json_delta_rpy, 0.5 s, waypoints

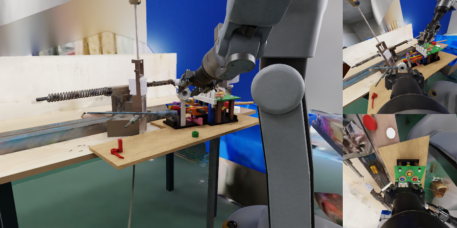R 270 -135 164, 31 41 -86, -82 57 -2, 38. L 260 179 168, 68 -54 -50, -72 -64 -28, 40. Camera -71 926 307, 44 -86 -25, -89 -45 0

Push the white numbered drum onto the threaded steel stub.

{"right": {"position": {"x": -0.3, "y": -0.1, "z": -0.1}, "rotation": {"roll": 0.0, "pitch": 0.1, "yaw": 0.0}}, "left": {"position": {"x": -14.7, "y": -45.3, "z": -28.0}, "rotation": {"roll": -17.4, "pitch": -0.9, "yaw": 9.2}, "grip": 0.00}}
